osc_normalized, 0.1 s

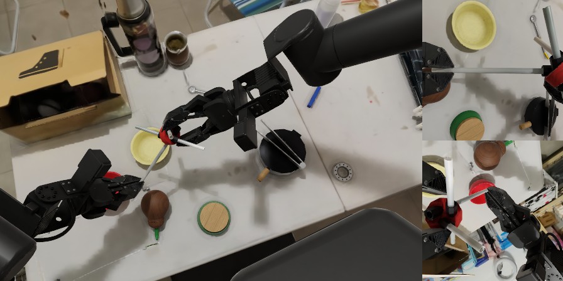R 404 78 248, 3 86 -51, 53 42 74, 48. L 337 199 153, 15 -57 -81, -91 -40 11, 7. Camera 166 63 862, 30 -10 -95, -32 -95 0

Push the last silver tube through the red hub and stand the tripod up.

[0.000, 0.000, 0.000, 0.000, 0.000, 0.000, 0.96, 0.003, -0.005, 0.006, 0.000, 0.000, 0.000, 1.00]
